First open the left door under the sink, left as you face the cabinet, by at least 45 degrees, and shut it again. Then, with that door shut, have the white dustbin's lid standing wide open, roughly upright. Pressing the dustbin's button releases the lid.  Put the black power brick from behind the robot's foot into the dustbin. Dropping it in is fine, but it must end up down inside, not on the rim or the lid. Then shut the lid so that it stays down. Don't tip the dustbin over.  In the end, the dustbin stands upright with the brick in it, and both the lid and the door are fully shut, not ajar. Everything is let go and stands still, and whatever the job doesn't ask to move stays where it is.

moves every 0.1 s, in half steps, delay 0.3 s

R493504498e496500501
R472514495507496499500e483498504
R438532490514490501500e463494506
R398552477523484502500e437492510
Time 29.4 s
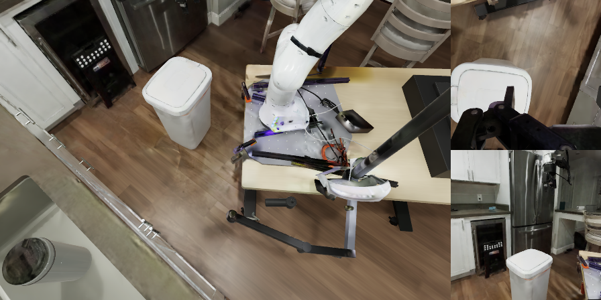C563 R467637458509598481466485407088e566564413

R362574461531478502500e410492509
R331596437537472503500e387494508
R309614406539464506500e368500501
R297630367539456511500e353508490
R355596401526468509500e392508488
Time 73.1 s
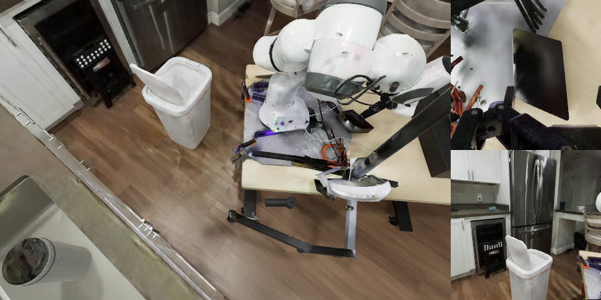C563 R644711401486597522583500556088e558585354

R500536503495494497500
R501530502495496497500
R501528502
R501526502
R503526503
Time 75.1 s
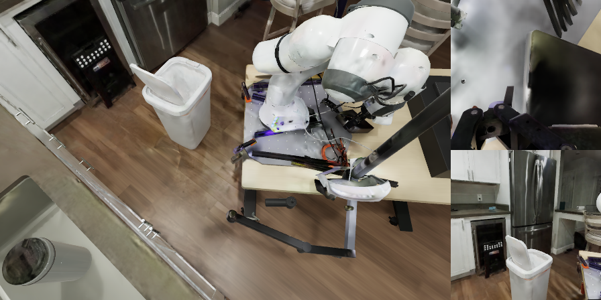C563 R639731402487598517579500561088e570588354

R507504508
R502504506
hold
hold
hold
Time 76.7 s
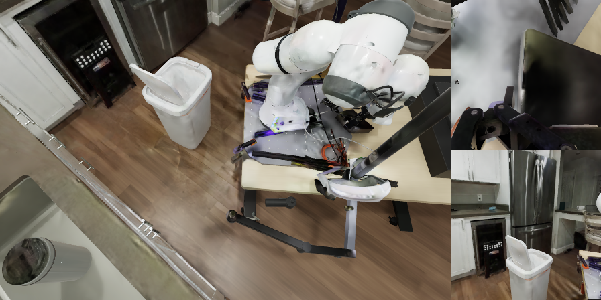C563 R640732403487598517579500561087e571590352

R500496500500500500460
R500496500500500500460
hold
hold
hold
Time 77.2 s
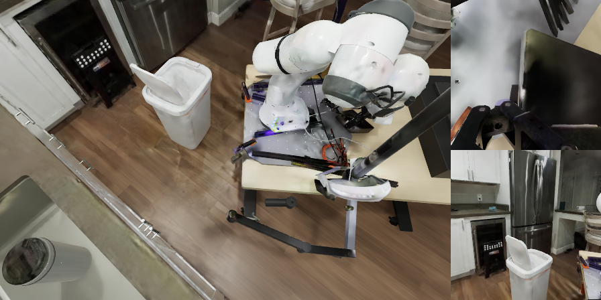C563 R640732403487598517579500561079e570590352

hold
R500494497
R500492497
R500480494
R502470493
R511444488
R520426483
R521394482
R520374483
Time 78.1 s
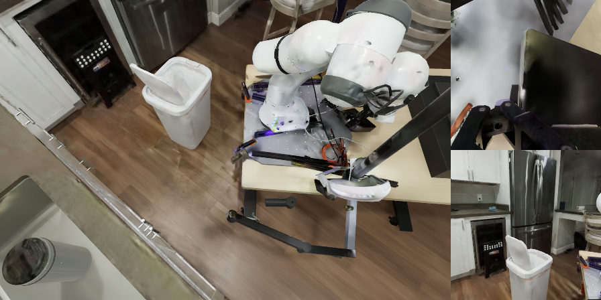C563 R641729403487598517580500560079e568589352

R491372511497482497490
R463380537496468493490
R433400566496456493490
R413416586499450493490
R408424596502446490490
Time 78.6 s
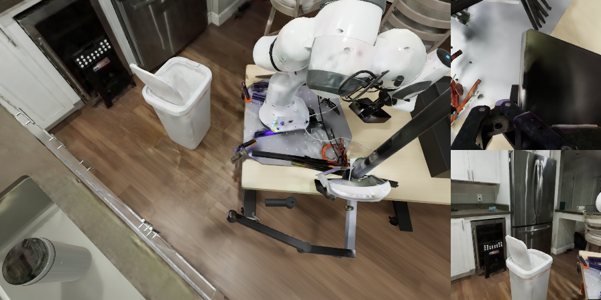C563 R644708403488598515578500563079e556584355

R408422599505446490490
R409418600506444489490
R409416600506444489490
R409416600506444489490
R409416600506444489490
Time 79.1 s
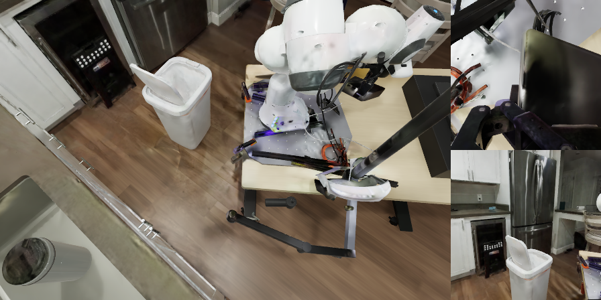C563 R630691418489599504554502584079e542584356

R417426591506446489490
R425436584506450492490
R436448569506456495490
R436454566506454498490
R435458565506452498490
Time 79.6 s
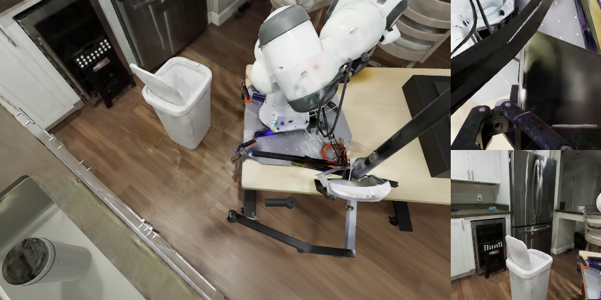C563 R615677435495600500524501597079e536592349

R444466554504458499490e552534468
R438468554504456499490e559532470
R432470556504450499490
R446476544506460500490
R442478546506456500490
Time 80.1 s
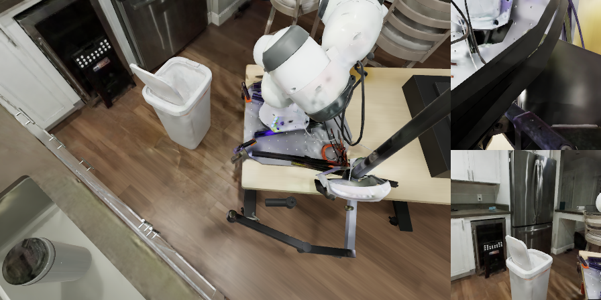C563 R604670445499600499498501600079e542597344

R437478547504452502490
R427480553504444502490
R421482555504442502490
R420486554504440502490
R420488551503438503490e591502511
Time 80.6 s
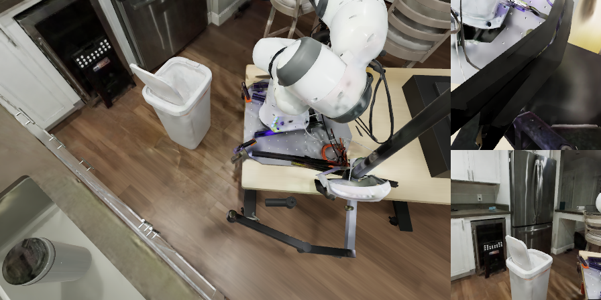C563 R594666454500600499472501596079e552599342

R421492550503438503490e592498518
R423492549503438503490
R423494549503440503490
R423494551503440503490
R420494554501440504490
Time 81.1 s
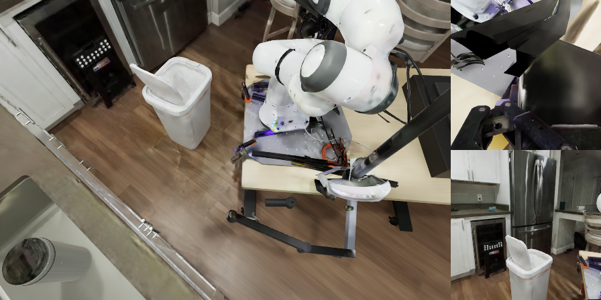C563 R580665463502600499440502580079e566598344

R418494558501440504490
R414494559501444504490
R409492560501448504490
R415492555501456504490
R411490551501466504490
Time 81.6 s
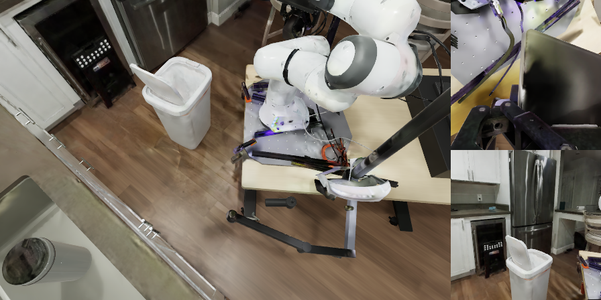C563 R565665469502600499415502553079e579596350

R410490546501472502490
R408490543501476502490e520446581
R422492539501482502490e514452570
R428492536501488504490
R435492532501494504490
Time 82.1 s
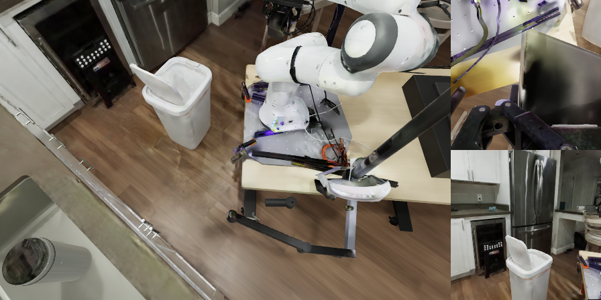C563 R549665475501600499405501532079e587589361

R441492530
R447492528
R454492527503498503490
R459492525
R463490524
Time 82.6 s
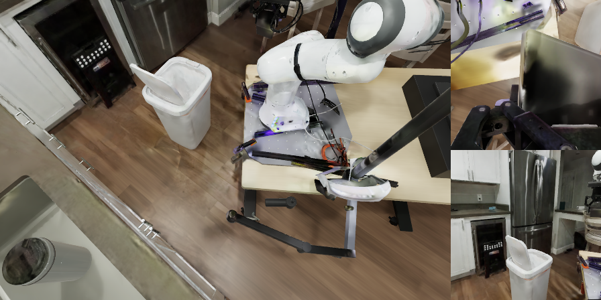C563 R538665477501600499403502525079e588583370

R466490525
R467490523
R466492522501500504490
R470492521
R476492521
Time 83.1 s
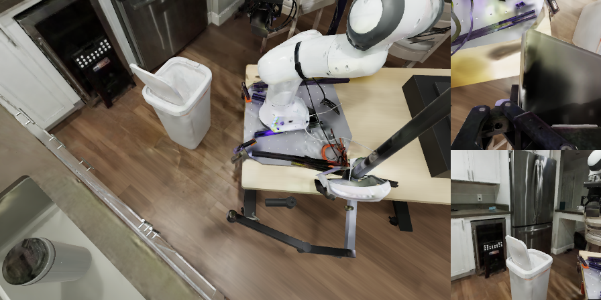C563 R533665478502600499403502523079e587580374

R480492520
R483492520502500506490
R485492519502500506490
R483492517504500505490
R486494515
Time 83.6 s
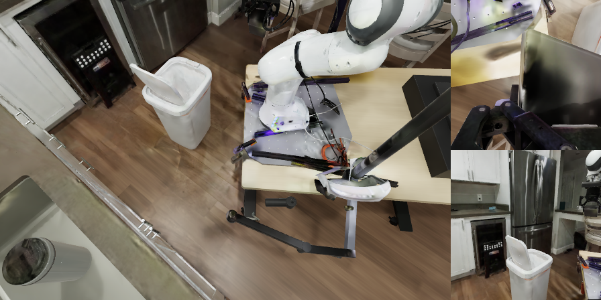C563 R531665479502600498403503523079e587579376

R492496509
R497498505
hold
hold
hold
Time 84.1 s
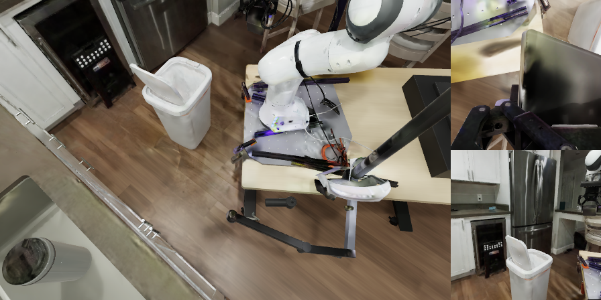C563 R529664481501600500403501523079e587578377

hold
hold
hold
R498500501e500500500
R495498510500502500490e494492508
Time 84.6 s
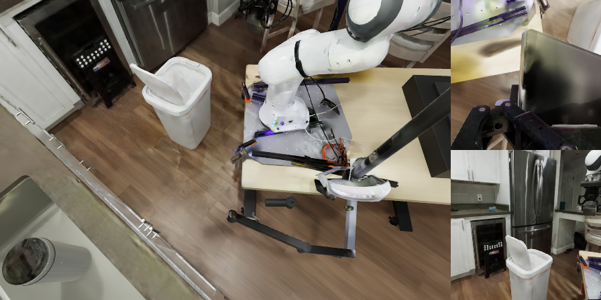C563 R529664481500600500403500523079e586578378

R489494520502504499490e483482520
R481492536500506497490e469468538
R471490552500508494490e452454558
R460492567499510490490e434442576
R448496580499510487490e415436595
R433504590500510484490e397434611
R418514601500510484490e381438625
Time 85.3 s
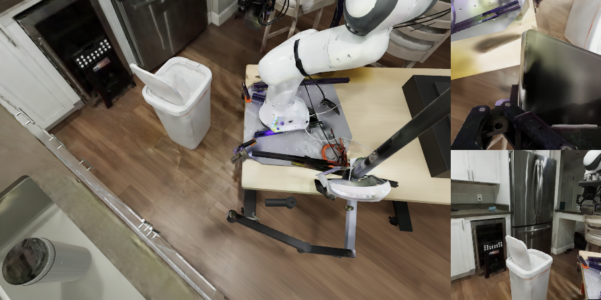C563 R526662486500600502403499526079e583575382

R403526608500510484490e366446638
R389542613500510484490e352460647
R374560615500510484490e342476654
R362580612498508486490e336496659
R351600606497508487490e330516661
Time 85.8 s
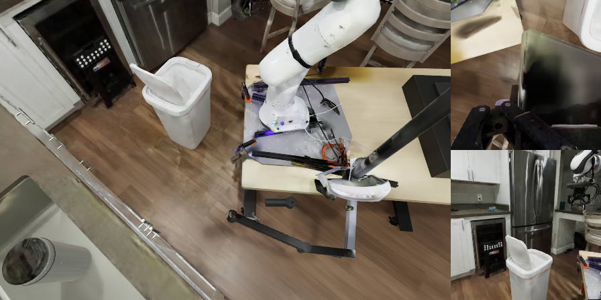C563 R512662502505600504406504533079e568565400

R342622595496506490490e327540658
R338644585495506491490e331562653
R340664573496506493490e335582646
R342680556495506494490e340602634
R346692539493506495490e351618622
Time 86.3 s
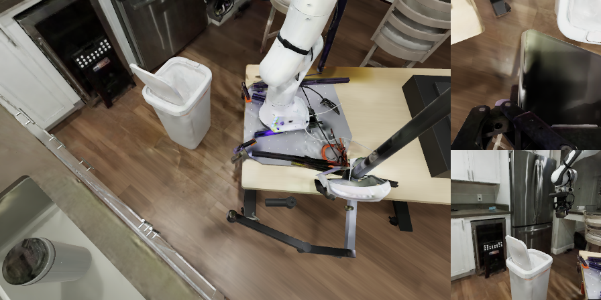C563 R485678519511599504408509537079e540565425

R354700521493506498490e364632608
R365704506492508499490e377640594
R380704493490508501490e392646580
R396698481490508501490e407646567
R411688474491510502490e424642556
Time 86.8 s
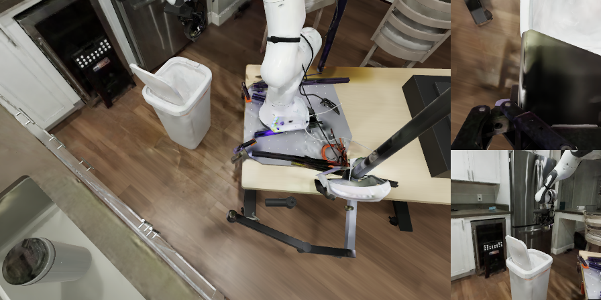C563 R455712524514599502409512540079e513583447

R424674468490510504490e437634544
R439656466490510504490e451624535
R451634468491510502490e463608527
R462608472493508504490e475590520
R473582478494508502490e483568514
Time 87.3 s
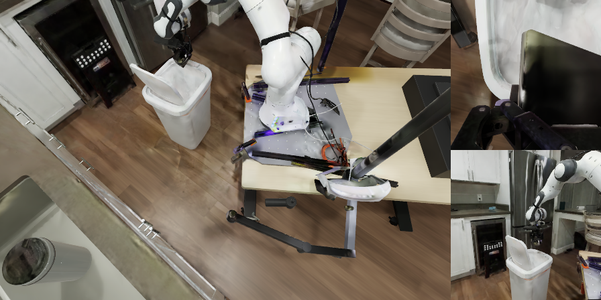C563 R437748517513599496411514543079e496608457

R484552488495506504490e492544512
R492524497e499524508
R497506503
R501496502
R504494502
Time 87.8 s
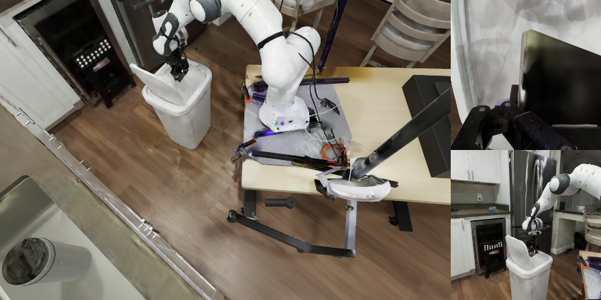C563 R430768511512599493412514546079e490623459

R507496499
R509498498
R509498498
R509498498
R509498498
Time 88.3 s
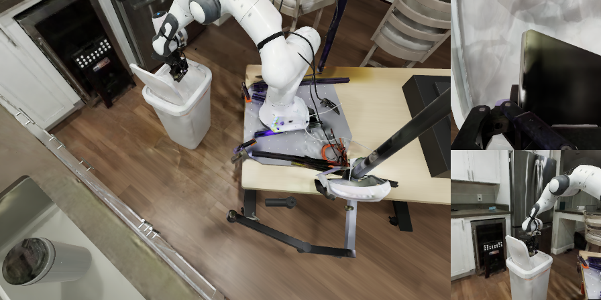C563 R429768512511599493413513547079e490624459

R506498495
R505498493
R505498493
R503496495
R503496497
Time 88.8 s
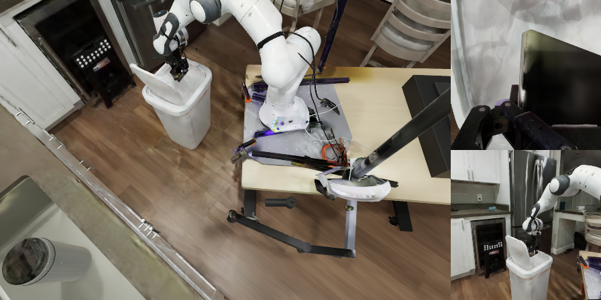C563 R430768512510599492413513548079e490624460

R502494499
R503494500
R503494500
R503494500
R503494500
